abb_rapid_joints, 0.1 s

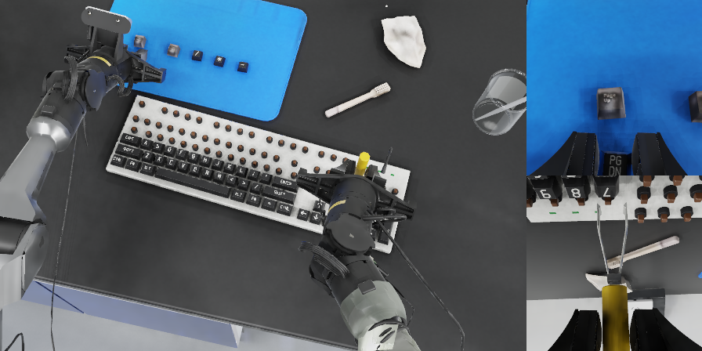R joints 33 114 -81 -59 34 -97, 482 -100 119, 77 -7 -63, 8 100 -1, 14. L joints 2 144 -117 -11 22 16, 649 306 34, 73 -4 -68, -8 -100 -2, 16. Camera 114 -38 990, 36 8 -93, 21 -98 0
T_ROB_R: MoveAbsJ [33.1,114.3,-80.6,-59.4,33.7,-97.0], vmax, fine, tool0;
T_ROB_R: g_MoveTo 13.5;
T_ROB_L: MoveAbsJ [1.6,143.7,-117.0,-11.4,22.3,15.6], vmax, fine, tool0;
T_ROB_L: g_MoveTo 15.7;

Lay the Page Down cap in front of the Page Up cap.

T_ROB_R: g_MoveTo 0.0;
T_ROB_L: MoveAbsJ [1.0,144.9,-119.1,-7.7,16.0,12.6], vmax, fine, tool0;
T_ROB_L: g_MoveTo 0.0;
